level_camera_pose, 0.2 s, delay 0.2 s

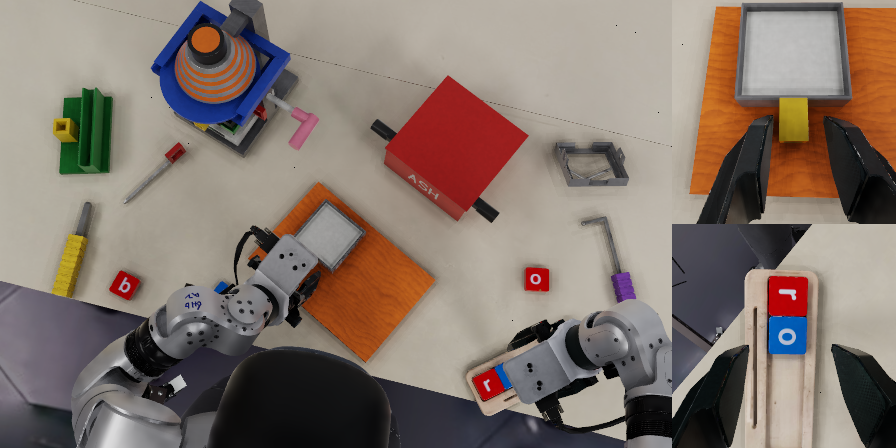R 228 857 28, -38 91 -19, -45 0 89, 52. L -40 885 156, 46 71 54, 76 1 -65, 31. Camera 911, 0 97 23, 100 0 0
R557714257462591481455500589052 L490721289546571554576501435031

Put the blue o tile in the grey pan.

R558715256462590481457501590052 L490721289546571554576501435032
